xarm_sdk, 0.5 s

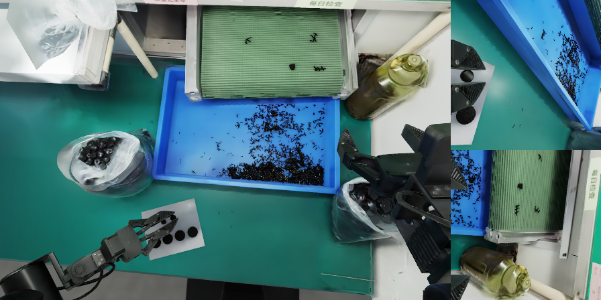R 318 -233 299, 78 1 -62, 9 -99 10, 103. L 84 224 63, 48 -64 -60, -80 -60 0, 16. Camera 159 20 791, 19 8 -98, 7 -100 -7
right.set_servo_cartesian([317.6, -233.1, 298.9, 171.3, -50.9, 11.9])
right.set_gripper_position(850)
left.set_servo_cartesian([83.8, 223.6, 62.5, 179.6, -53.2, -52.7])
left.set_gripper_position(135)

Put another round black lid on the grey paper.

right.set_servo_cartesian([317.5, -233.1, 298.6, 171.3, -50.9, 11.9])
left.set_servo_cartesian([81.1, 223.3, 22.8, 179.4, -53.4, -52.8])
left.set_gripper_position(247)
